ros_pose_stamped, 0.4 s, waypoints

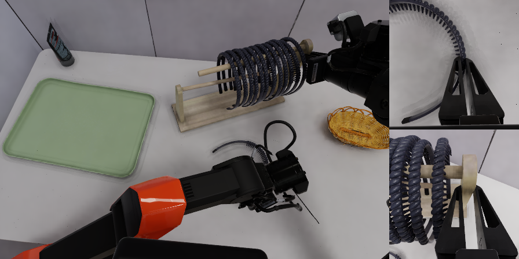R 501 -218 215, 78 36 -51, 42 -91 0, 11. L 243 -141 30, 31 -26 -91, -83 -55 -12, 4. Camera 67 -3 657, 44 5 -89, 11 -99 0
right_pose: {position: {x: 0.5011, y: -0.2179, z: 0.2153}, orientation: {x: -0.848, y: -0.185, z: -0.485, w: 0.106}}
right_gripper: {position: 0.0115}
left_pose: {position: {x: 0.2432, y: -0.1408, z: 0.0300}, orientation: {x: 0.855, y: -0.475, z: 0.203, w: 0.042}}
left_gripper: {position: 0.0043}

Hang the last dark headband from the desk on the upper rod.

right_pose: {position: {x: 0.5011, y: -0.2179, z: 0.2155}, orientation: {x: -0.848, y: -0.185, z: -0.486, w: 0.106}}
right_gripper: {position: 0.0000}
left_pose: {position: {x: 0.2430, y: -0.0930, z: 0.1432}, orientation: {x: 0.870, y: -0.382, z: 0.226, w: 0.214}}
left_gripper: {position: 0.0000}
